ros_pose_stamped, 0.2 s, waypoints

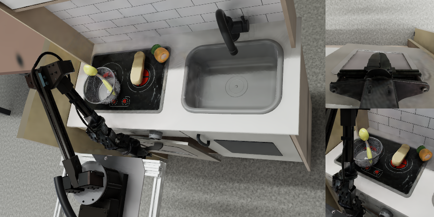R 104 20 -159, -6 -4 -100, 3 100 -5, 0. Camera -17 -503 700, 27 46 -84, 11 -89 -45
pose: {position: {x: 0.1039, y: 0.0200, z: -0.1588}, orientation: {x: -0.018, y: -0.999, z: 0.023, w: 0.030}}
gripper: {position: 0.0000}

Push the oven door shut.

pose: {position: {x: 0.1114, y: 0.0186, z: -0.1608}, orientation: {x: -0.013, y: -1.000, z: 0.016, w: 0.009}}
